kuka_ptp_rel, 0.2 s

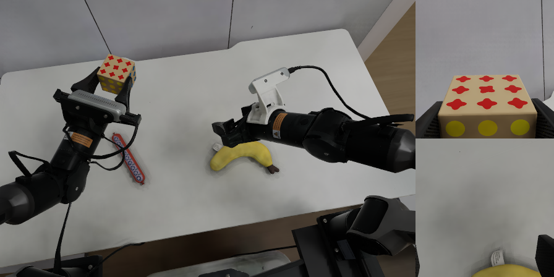R joints 39 71 -33 -6 7 25, 261 -90 201, 56 49 -67, 43 -86 -28, 81. L joints -23 84 -23 2 -57 9, 360 140 272, 90 -44 -2, -43 -89 -14, 55. Camera 13 10 711, 38 -7 -92, -18 -98 0

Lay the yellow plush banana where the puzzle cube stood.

R: PTP_REL {A1 -0.72, A2 4.06, A3 -4.27, A4 2.75, A5 9.21, A6 -17.14}
R: GRIP(82.2)
L: PTP_REL {A1 2.25, A2 0.50, A3 -0.02, A4 -0.42, A5 -0.77, A6 19.44}
L: GRIP(15.0)
